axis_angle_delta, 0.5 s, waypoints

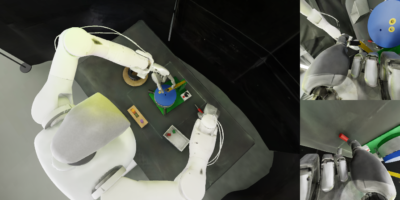R 587 -228 56, 6 8 -99, -99 10 -5, 34, tips -51 -74 199, -48 -117 199, -27 -77 97, -7 -79 92, 11 -87 82. L 469 12 206, -35 -75 -56, 90 -12 -41, 62, tips -56 58 198, -56 133 198, -27 78 99, -5 80 94, 13 85 84. Camera 222 -158 1119, 14 19 -97, 75 -66 -2

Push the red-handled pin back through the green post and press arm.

right position: 0.0 0.0 0.0; rotation: 0.17 -0.96 0.22 0.1; gripper: 3.3
left position: -2.3 0.3 -4.3; rotation: -0.04 0.94 -0.35 0.2; gripper: 6.4; thumb: 0.0 0.1 0.0; index: 0.0 -0.1 0.0; ring: 0.0 0.0 0.0
